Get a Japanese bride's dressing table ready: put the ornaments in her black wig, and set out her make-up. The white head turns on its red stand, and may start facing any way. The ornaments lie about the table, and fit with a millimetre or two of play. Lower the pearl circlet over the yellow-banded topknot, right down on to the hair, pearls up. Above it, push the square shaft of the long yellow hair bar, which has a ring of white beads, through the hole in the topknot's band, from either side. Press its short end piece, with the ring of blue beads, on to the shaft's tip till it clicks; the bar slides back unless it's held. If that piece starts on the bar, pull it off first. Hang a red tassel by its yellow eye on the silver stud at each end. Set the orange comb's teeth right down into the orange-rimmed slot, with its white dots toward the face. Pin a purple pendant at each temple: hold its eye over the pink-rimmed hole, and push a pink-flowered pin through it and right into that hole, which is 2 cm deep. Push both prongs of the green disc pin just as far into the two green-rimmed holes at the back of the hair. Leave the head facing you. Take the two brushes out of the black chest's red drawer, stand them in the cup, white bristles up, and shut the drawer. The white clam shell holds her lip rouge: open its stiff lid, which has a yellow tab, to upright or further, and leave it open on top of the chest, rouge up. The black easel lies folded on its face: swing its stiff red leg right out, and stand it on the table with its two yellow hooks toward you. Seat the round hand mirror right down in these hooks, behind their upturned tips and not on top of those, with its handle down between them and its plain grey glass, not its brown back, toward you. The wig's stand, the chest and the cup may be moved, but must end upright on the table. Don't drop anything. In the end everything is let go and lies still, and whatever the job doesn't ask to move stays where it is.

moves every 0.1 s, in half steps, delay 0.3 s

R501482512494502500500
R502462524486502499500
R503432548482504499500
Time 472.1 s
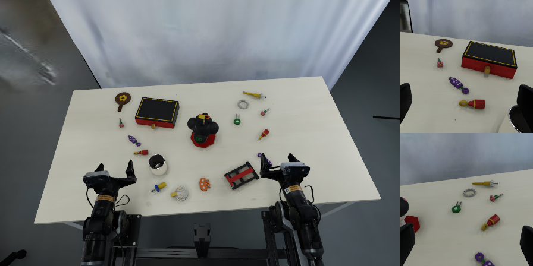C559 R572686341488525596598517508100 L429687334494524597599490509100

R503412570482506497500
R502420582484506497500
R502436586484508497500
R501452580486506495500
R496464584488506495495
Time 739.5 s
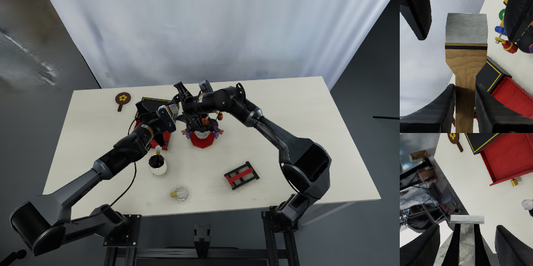C559 R481655368428562531542574448051 L468662369515550585543574449017

R489510507
R489510507
R489510507
R489510507
R491510507
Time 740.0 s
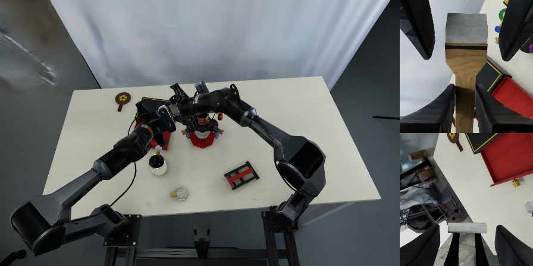C559 R477657369428562531542574448051 L468662369515550585543574449017

R496506506
R500504504
hold
hold
R502502502502500498493
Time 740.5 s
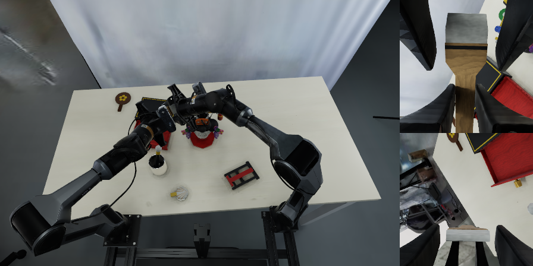C559 R476658370428562531542574447051 L468662369515550585543574449017

R502502502502500498493
hold
hold
hold
hold
R500500500500500500476
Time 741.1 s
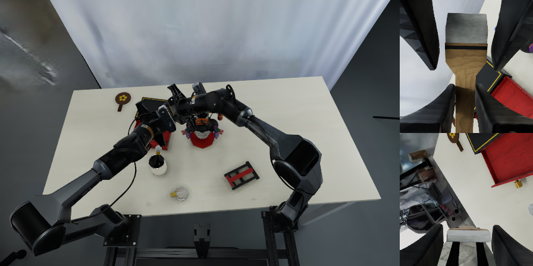C559 R476658370428562531542574448045 L468662369515550585543574449017

R500500500500500500476
R500500500500500500489
R500500500500500500489
R500500500500500500489
hold
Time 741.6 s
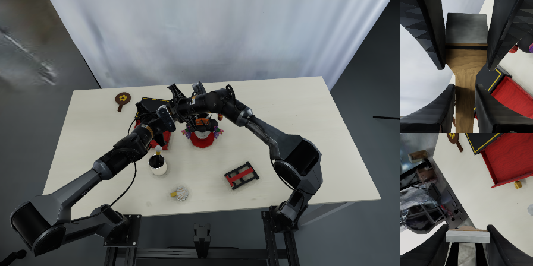C559 R476659371428562531542574448033 L468662369515550585543575449017

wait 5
L500500500500500500505
hold
hold
hold
hold
L500500500500500500514
L500500500500500500505
hold
hold
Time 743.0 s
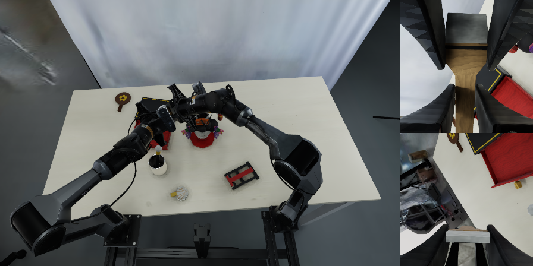C559 R476659371428562531542574448033 L468662369515550585543575449020

hold
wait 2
L498498494500500500507
L499494488500500500507
L492484471500500500506
L485474455
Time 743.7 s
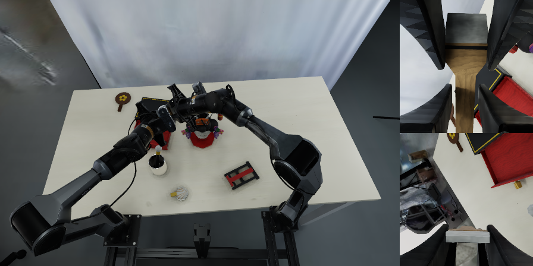C559 R476659371428562531542574448033 L468662369515550585543575449025

L459474459498488498500
L436478470496478494500
L419488484497470492500
L408492496497466490500
L420496501499470490500
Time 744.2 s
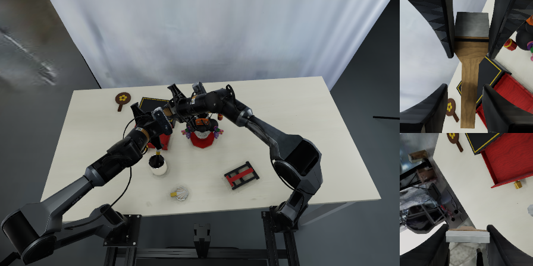C559 R476659371428562531542574448033 L465658364514549586545574450031

L420498499499470488500
R500502500 L416498496499468488500
L424498495499472488500
R496506496504496496490 L422498491499470488500
R495510492509490493490 L419498486501468488500
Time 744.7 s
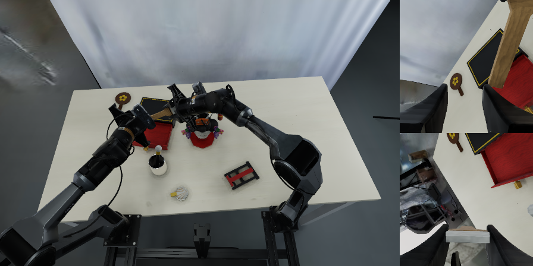C559 R476659371428562531542574448033 L449656364499549587559570461031

R494510494509490491490 L431498485501472490500
R491516489513484487490 L427498481501470488500
R489520485517480483490 L421498477503466486500
R489518483517480483490 L433500477501472488500
R489520481519478483490 L432500471503470488500
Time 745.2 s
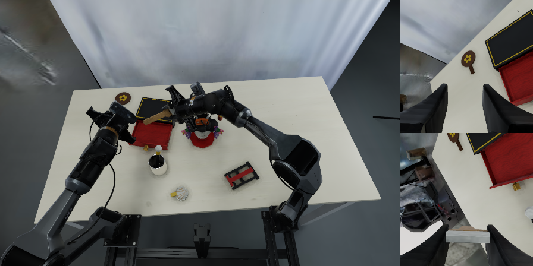C559 R475660370429563531546575453033 L433655363484549585571566475031

R489522479519474481490 L426500467503468486500
R491518483517478483490 L440500470503472490500
R491522481517476479490 L446500470503474490500
R489524479522472477490 L450500471503476490500
R488526475524466476490 L463500477503482492500
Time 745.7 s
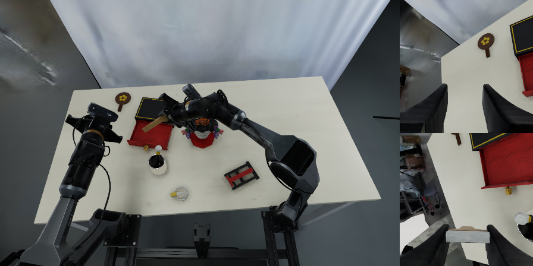C559 R472663367431566529559575470033 L417654358469549581580560494031

R488530475526464476490 L483502487500490496500
R490530473526464474490 L497504492
R490528473526464474490 L498504494
R490526475526466476490 L498502494
R492526475526464476490 L498502494
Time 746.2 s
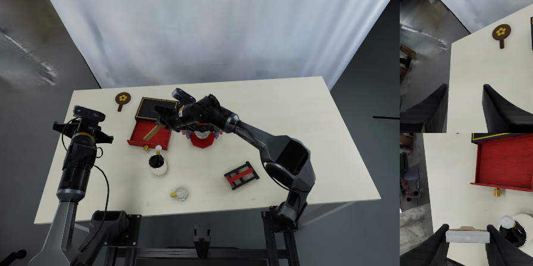C559 R469668362435571526573568496033 L410654355462549578582556505031

R492526475526464476490 L498502496
R492526475526464476490 L500500498
R492526475526464476490
R492524477526464476490
R494524478526464476490
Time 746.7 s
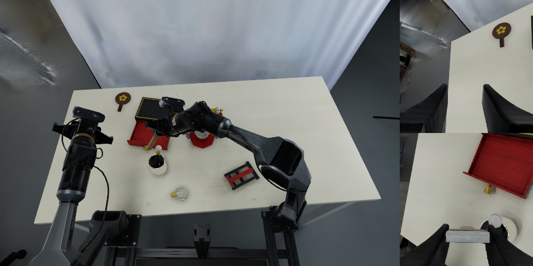C559 R466673357440576523579555526033 L410654354461550578583556505031

R496524478526464476490
R496524478526464476490
R496522478526462476490
R495522480526462478490
R495520480524466478490
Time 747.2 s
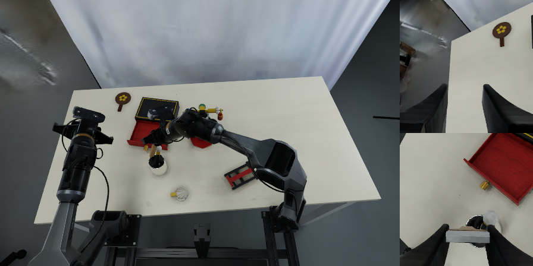C559 R464678353445581523576536555033 L410654354461550577583556505031

R499514486517476483490
R501514488513480485490
R501512490513480487490
R501512490515478485490
R501510490511482487490
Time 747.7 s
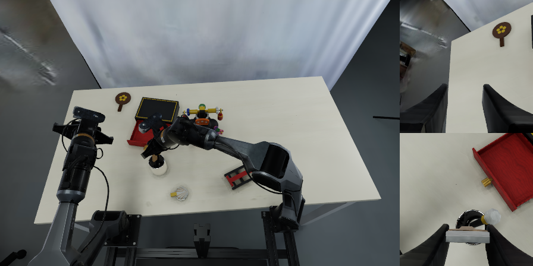C559 R462682348450584523563517575033 L410654354461550577583556505031

R501510490511482487490
R501510490511482487490
R503508492509486489490
R504506496505492492490
R506502498
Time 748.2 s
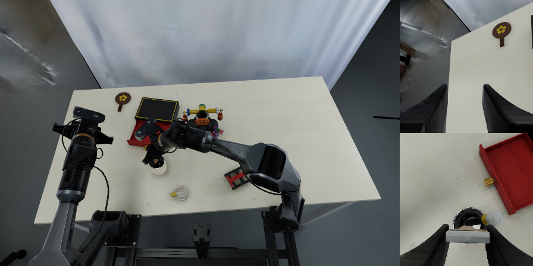C559 R461684346453585524552505585033 L410654354461550577583556505031

R506502500
R506502500
R506502500
R506500500
hold
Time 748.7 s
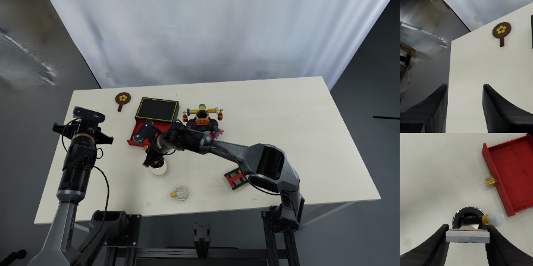C559 R461684346454586524549502587033 L410654354461550577583556505031

hold
hold
hold
R500504502
R502510502502500498490
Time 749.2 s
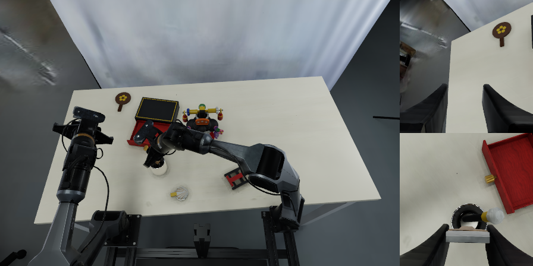C559 R461685345455586524549501587033 L410654354461550577583556505031

R502510502
R500516502
R500522500
R500526500
R498526500500500498490
R498526500
R496526498
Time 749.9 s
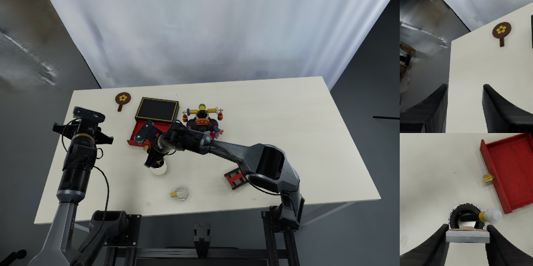C559 R462686346456586525549500587033 L410654354461550577583556505031

R496528498
R496526498
R496526498
R496528496
R498528496
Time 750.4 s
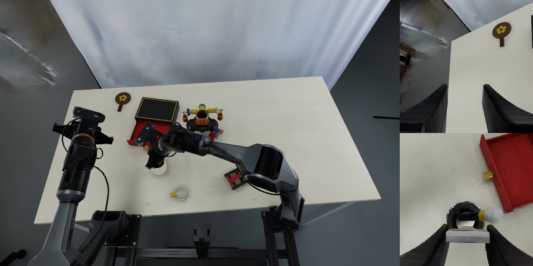C559 R462689346457587525548499588033 L410654354461550577583556505031

R498526496
R496526498
R496526498
R496528498
R498526496
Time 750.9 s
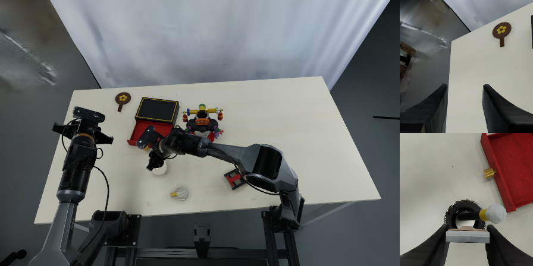C559 R462693346457587525548498588033 L410654354461550577583556505031

R498526496
R498526496
R496528496
R496528496
R496528496
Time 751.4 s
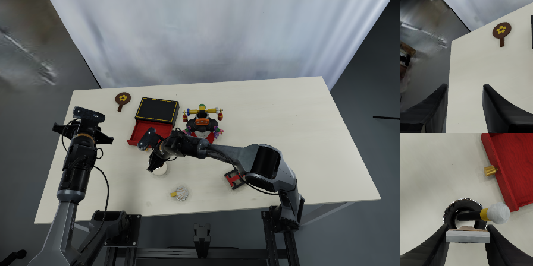C559 R462696346457587525548498588033 L410654354461550577583556505031

R498526496
R498526496
R498526496
R498526496
R498528496
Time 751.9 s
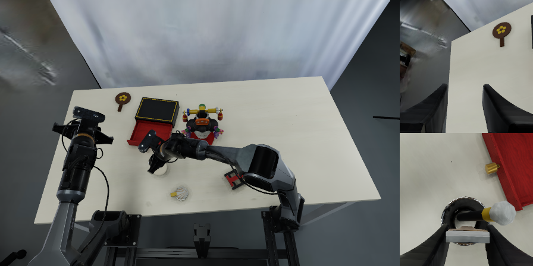C559 R462700346457587525548498588033 L410654354461550577583556505031

R498528496
R498526496
R498526496
R498526496
R498522494
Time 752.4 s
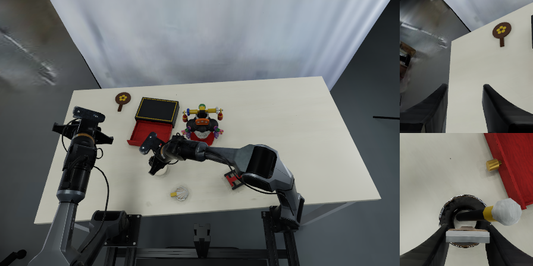C559 R462704347457587525548498588033 L410654354461550577583556505031

R498518494
R498512494
R498510496
R500510496
R500510496
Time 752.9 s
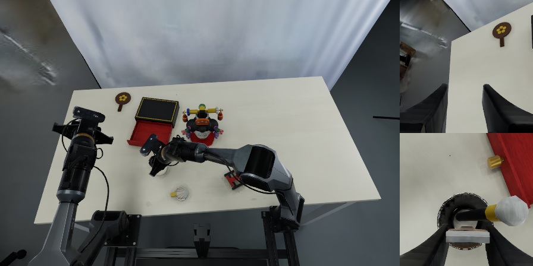C559 R462706346457587525548498588033 L410654354461550577583556505031

R500508496
R500506498
R500504498
R500504498
R502504498
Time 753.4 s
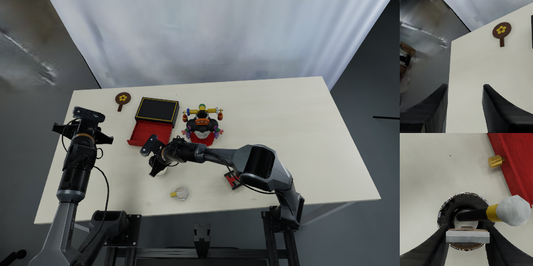C559 R462707346457586525548499587033 L410654354461550577583556505031

R502504498
R502504498
R500500500
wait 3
R500500500500500500504 L504516504495500492500
L509534509489500483500
R500500500500500500514 L517552513482500471494
L525566518478500462494
R500496498500500500506 L531572522475500456493
R502490498 L532572524477500454500
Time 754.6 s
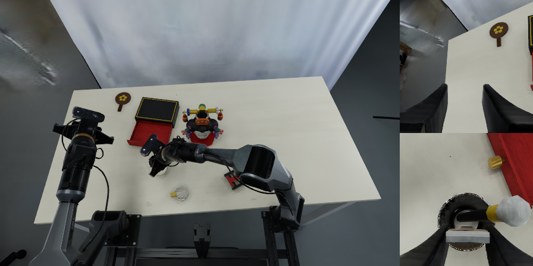C559 R461707346456586525549499587036 L411656354464553577585552505030

R508480495 L533572520477500452495
R515468493 L533576516477498452500
R519458489 L531580510477498452500
R521452489 L532584506479496452500
R515462493 L532582504481494453495
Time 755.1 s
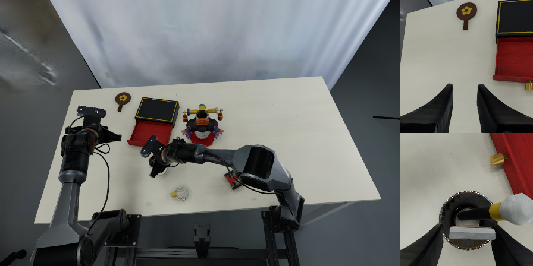C559 R462707345457587525548499588045 L416670358482573566597525500020

R508476497 L530584500479492452495
R504486498 L530576502481490451495
R504488498 L528570502485488451500
R504488498 L528566506487488451500
R504488498 L527566510487486451500
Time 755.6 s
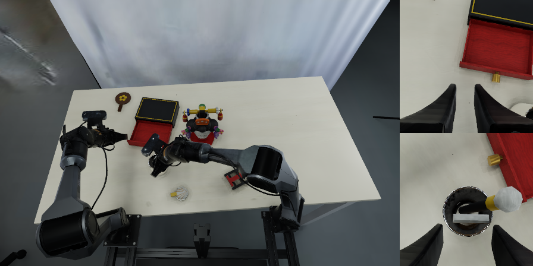C559 R464702344457587525548499588045 L422684360504583556600493503014

R502490500 L529574516483488451500
R500492500 L531584520479490452500
L523562512484494467500
L523562510482494469495
L523570512480494467495
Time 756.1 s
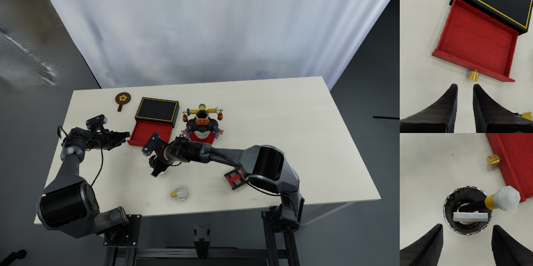C559 R465701344457586525548499587045 L427698364529583548590460516013

L521564509482494471500
L521566513484492471500
L523570516484490469500
L521562513486490473500
L521562515486490473495
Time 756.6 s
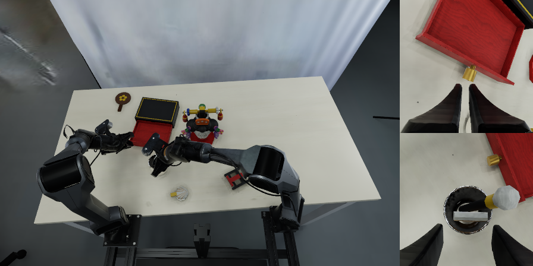C559 R465701344457587525548499587045 L431711366541582540581447525005

L523564522486490473495
L522552534489492479500
L521534544493496485500
L520514559499498492500
L519506569498498494500
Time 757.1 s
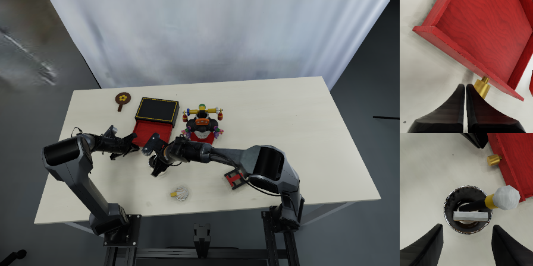C559 R465701344457587525549499587045 L434725369552579534569438538000

L521500578498498494500
L521500578498498494500
L517500551
L515500543
L513502539
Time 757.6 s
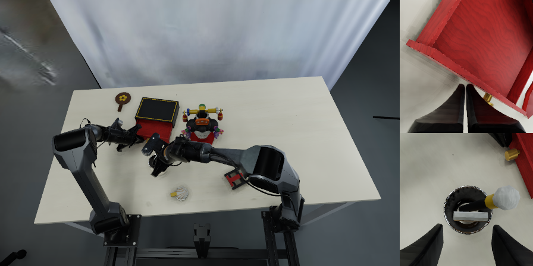C559 R465701344457587525549499587045 L437727383554577534567436539000

L514502537
L514502531
L511502519
L509502515
L509504513
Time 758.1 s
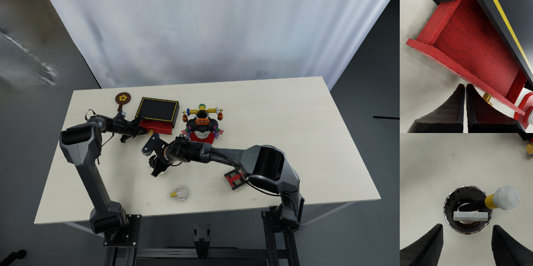C559 R465701344457587525549499587045 L438727394554577534566436540000

L509504515
L509502513
L509502513
L509504513
L509504509
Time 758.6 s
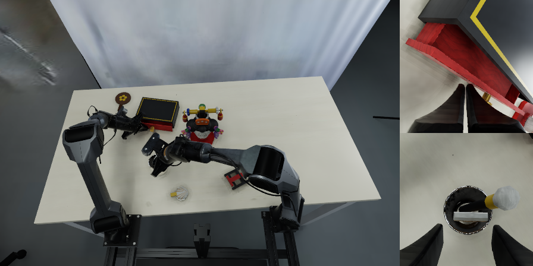C559 R465701344457586525549499587045 L439727399554577534566436540000

L508504503
L506504498
L506504496
L506504496
L506504496
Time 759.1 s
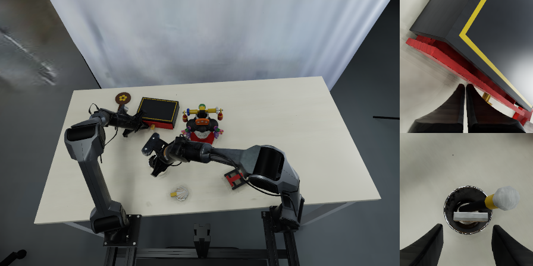C559 R465701344457586525549499587045 L439727401554577534566436540000

L504502498
hold
hold
hold
hold
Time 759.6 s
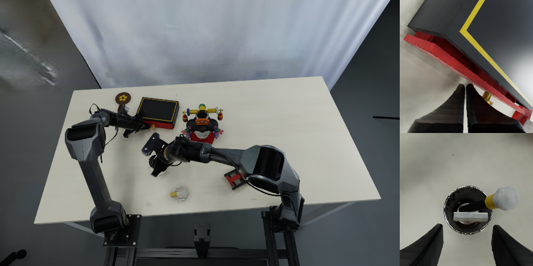C559 R465701344457586525549499587045 L440728400555577533565436540000

L500498506
L501498512
L501498512
L503498514
L503498516
L503498514
L500500500500500500500
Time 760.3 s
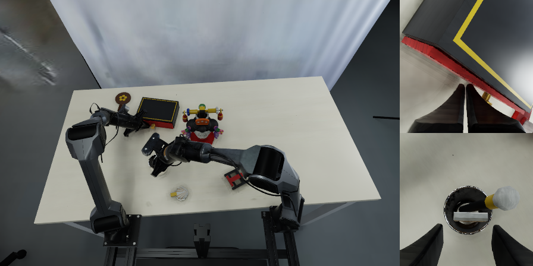C559 R465701344457586525549499587045 L440728402555576533565435539000

L500500500
hold
hold
R507480515502504504500 L497490490
R514460531503508508500 L491480479500496502500
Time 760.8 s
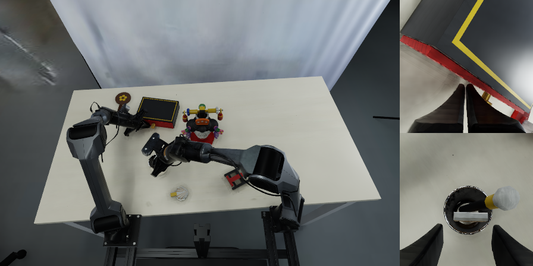C559 R465701344457586525549499587045 L441728402556576532565435540000

R525432550507512515500 L493456461504498506500
R534414562509516519500 L493436449505502508500
R540406565511518519500 L496424434511510519514
R544406563511518519500 L501424420514518527507
R541418553509514517500 L504430406516524531505
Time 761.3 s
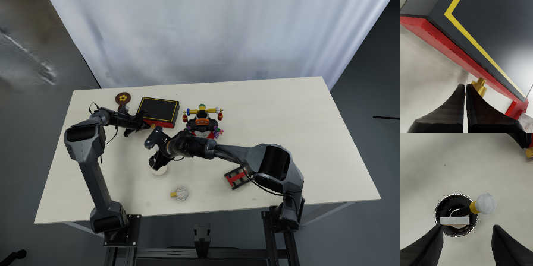C559 R467693349453583529553500585045 L442724398556576532565435539000

R539430545509512515500 L505438400520528535500
R524458528505508508500 L505450404518526533505
R511482513 L502460412518524531500
R502498504 L501472432514520527500
L504476434516522525500
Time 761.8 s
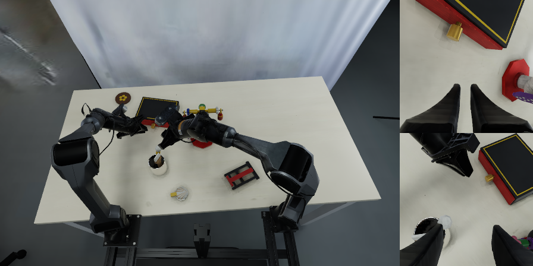C559 R474675361447575540562502578045 L444707381548581533580443522009

L511476431518524525500
L510482443515520521500
L512484441516520523505
L514484435520524523505
L510488449517518519500
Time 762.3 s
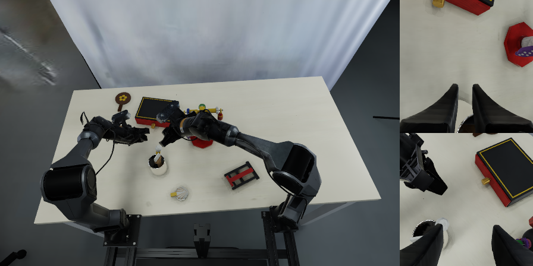C559 R475674362447574541563502578045 L447699364541584535590456499011

L508490444519522521500
L508490436520524523500
L503496452517518519500
L501500450519520519505
L500500442523522522505
